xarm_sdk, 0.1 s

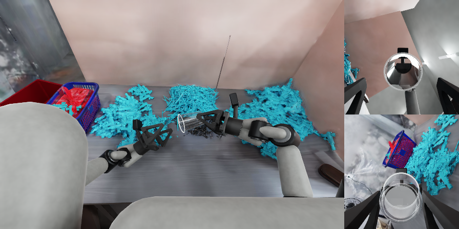R 472 -43 200, 45 88 -14, 43 -35 -83, 50. L 469 85 143, 36 -78 51, -42 35 84, 87. Base. Camera 64 59 642, 69 0 -72, 1 -100 0
right.set_servo_cartesian([472.2, -43.0, 199.7, -99.5, -32.5, -22.1])
right.set_gripper_position(477)
left.set_servo_cartesian([469.3, 84.5, 143.2, 58.7, -11.7, 31.6])
left.set_gripper_position(818)
base.move(0.0, 0.0, 0.0)

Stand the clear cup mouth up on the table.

right.set_servo_cartesian([472.3, -43.2, 199.7, -99.6, -32.5, -22.1])
right.set_gripper_position(471)
left.set_servo_cartesian([468.7, 82.8, 144.8, 58.4, -11.7, 31.5])
left.set_gripper_position(829)
base.move(-0.1, 0.0, 0.0)
